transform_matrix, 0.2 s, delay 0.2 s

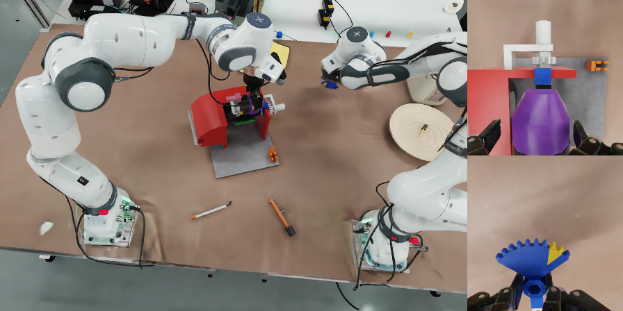R 676 -368 76, 28 -7 -96, 24 97 0, 26. L 381 7 245, 0 0 -100, -95 -33 0, 84. Camera -283 28 1110, 44 3 -90, 9 -100 1
right matrix: -0.927 0.243 0.285 0.676 0.233 0.970 -0.071 -0.368 -0.293 0.001 -0.956 0.076; gripper: 0.026
left matrix: 0.325 -0.946 0.004 0.381 -0.946 -0.325 -0.001 0.007 0.002 -0.003 -1.000 0.245; gripper: 0.084

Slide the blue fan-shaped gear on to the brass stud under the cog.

right matrix: -0.934 0.256 0.248 0.660 0.245 0.967 -0.075 -0.373 -0.259 -0.009 -0.966 0.080; gripper: 0.000
left matrix: 0.326 -0.945 -0.011 0.378 -0.945 -0.326 -0.007 0.004 0.003 0.013 -1.000 0.271
